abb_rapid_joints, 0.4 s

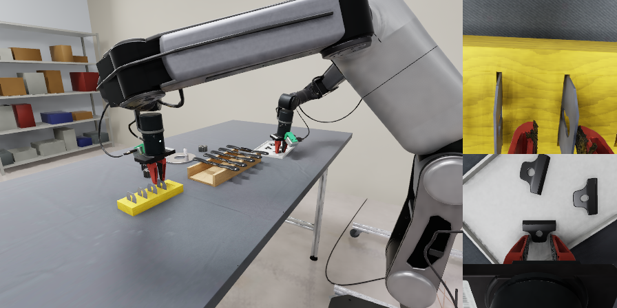R joints 7 119 -42 -45 -88 -68, 291 -325 16, 14 -11 -98, -53 -85 2, 30. L joints -24 138 -82 14 77 -53, 450 270 56, 0 -5 -100, -9 -99 5, 18. Camera -85 760 353, 48 -82 -30, -86 -51 0
T_ROB_R: MoveAbsJ [6.5,119.1,-42.1,-44.5,-87.7,-67.8], vmax, fine, tool0;
T_ROB_R: g_MoveTo 30.4;
T_ROB_L: MoveAbsJ [-23.5,138.4,-82.2,14.1,76.6,-53.1], vmax, fine, tool0;
T_ROB_L: g_MoveTo 18.2;

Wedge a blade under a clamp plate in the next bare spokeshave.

T_ROB_R: MoveAbsJ [6.5,119.0,-42.3,-44.3,-86.9,-67.9], vmax, fine, tool0;
T_ROB_R: g_MoveTo 5.0;
T_ROB_L: MoveAbsJ [-23.5,138.5,-82.1,14.2,76.5,-52.9], vmax, fine, tool0;
T_ROB_L: g_MoveTo 0.0;
